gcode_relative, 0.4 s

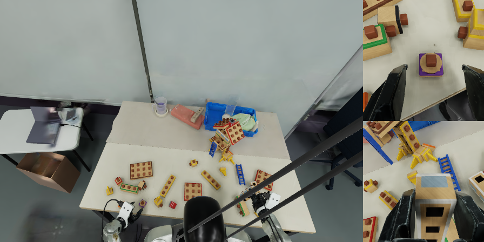R 208 -277 174, 92 7 -40, -10 -91 -40, 31. L 161 272 62, 74 -41 -53, -49 -87 -1, 48. Camera -103 78 1016, 66 -1 -75, 2 -100 3

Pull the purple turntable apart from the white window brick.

T1 G91 G1 X-7.8 Y-42.6 Z2.7 A-7.2 B0.5 C-14.3 S0.0
T2 G91 G1 X0.0 Y0.3 Z0.0 A0.0 B0.0 C0.0 S49.0
